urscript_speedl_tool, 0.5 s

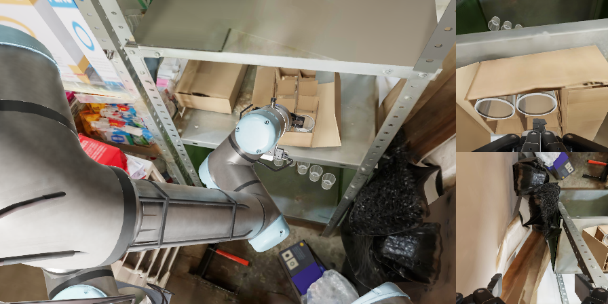R 417 347 214, 12 88 46, -97 0 24, 87. L 74 675 494, 24 72 65, -94 0 35, 0. Camera 782, -10 86 49, 99 11 0

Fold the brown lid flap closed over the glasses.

speedl(in_tool([0.000, 0.000, 0.000, 0.00, 0.00, 0.00]), a=5) # right
rq_move(1) # right
speedl(in_tool([-0.089, -0.171, -0.083, 0.44, -0.17, 0.40]), a=5) # left
rq_move(255) # left
